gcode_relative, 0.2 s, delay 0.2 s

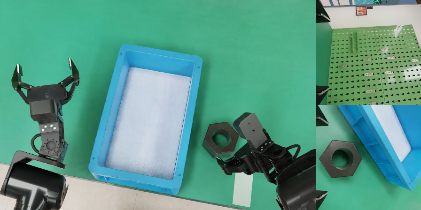R 455 -93 74, 38 45 -81, 76 -64 0, 107. L 519 386 277, 92 34 19, 36 -93 -9, 107. Camera 136 44 1078, 37 7 -93, 19 -98 0

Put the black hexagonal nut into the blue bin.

T1 G91 G1 X5.7 Y6.1 Z-12.6
